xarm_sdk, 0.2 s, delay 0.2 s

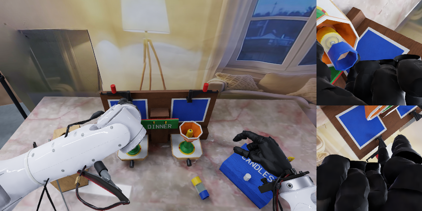R 387 -241 273, 30 95 -7, -95 30 -9, 9, tips -8 -140 175, -8 -161 177, -18 -134 104, -4 -136 98, 14 -135 95. L 483 121 219, 0 0 -100, 99 17 0, 48, tips -2 122 199, 2 184 188, 1 131 108, 14 131 99, 30 132 94. Camera 84 -9 723, 71 2 -70, 3 -100 0
right.set_servo_cartesian([387.3, -241.3, 273.0, -124.9, 83.4, -52.4])
right.set_gripper_position(80)
right.move_thumb(-8.2, -139.7, 175.0)
right.move_index(-7.9, -161.5, 176.7)
right.move_middle(-17.9, -134.0, 104.1)
right.move_ring(-4.0, -136.0, 97.9)
right.move_little(13.6, -134.6, 95.2)
left.set_servo_cartesian([482.5, 121.2, 219.1, 180.0, 0.1, 99.8])
left.set_gripper_position(434)
left.move_thumb(-2.4, 121.8, 199.1)
left.move_index(2.1, 183.6, 187.5)
left.move_middle(0.8, 130.6, 108.2)
left.move_ring(13.9, 130.9, 98.7)
left.move_little(30.2, 131.5, 93.9)

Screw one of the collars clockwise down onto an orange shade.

right.set_servo_cartesian([387.3, -241.4, 272.9, -124.8, 83.5, -52.3])
right.set_gripper_position(97)
right.move_thumb(-7.9, -139.5, 175.1)
right.move_index(-7.8, -161.3, 176.6)
left.set_servo_cartesian([484.1, 117.0, 220.1, 180.0, 0.3, 101.6])
left.set_gripper_position(0)
left.move_thumb(9.8, 132.2, 195.2)
left.move_index(9.3, 174.1, 183.5)
